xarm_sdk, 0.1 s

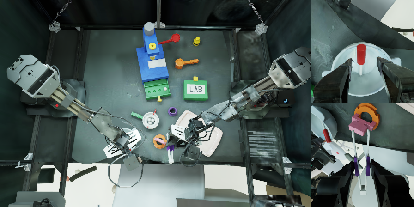R -240 -55 121, -41 54 -74, -26 -84 -47, 27. L -251 139 90, -17 -6 -98, -52 86 4, 34. Camera -300 20 983, 27 -1 -96, 1 -100 1
right.set_servo_cartesian([-239.8, -54.8, 121.4, -147.5, 28.9, -0.3])
right.set_gripper_position(352)
left.set_servo_cartesian([-250.6, 138.5, 89.7, 177.9, -10.0, -148.5])
left.set_gripper_position(443)

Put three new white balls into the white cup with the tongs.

right.set_servo_cartesian([-230.2, -64.9, 117.2, -150.4, 25.5, 1.0])
right.set_gripper_position(329)
left.set_servo_cartesian([-242.0, 137.0, 93.7, 178.1, -6.7, -150.1])
left.set_gripper_position(429)
